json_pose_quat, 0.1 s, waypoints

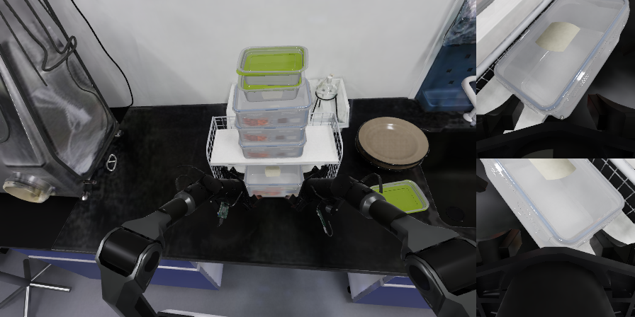R 432 -43 93, 44 50 -74, 82 -56 11, 86. L 427 112 91, 49 -45 -74, -77 -62 -13, 85. Camera 3 5 813, 59 18 -79, 12 -98 -13
{"right": {"position": [0.432, -0.043, 0.093], "rotation": [0.121, -0.818, -0.450, -0.336], "gripper": 0.086}, "left": {"position": [0.427, 0.112, 0.091], "rotation": [0.096, 0.832, -0.423, 0.345], "gripper": 0.085}}

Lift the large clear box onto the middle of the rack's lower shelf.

{"right": {"rotation": [0.118, -0.818, -0.447, -0.343], "gripper": 0.084}, "left": {"position": [0.427, 0.113, 0.091], "rotation": [0.094, 0.832, -0.422, 0.348]}}
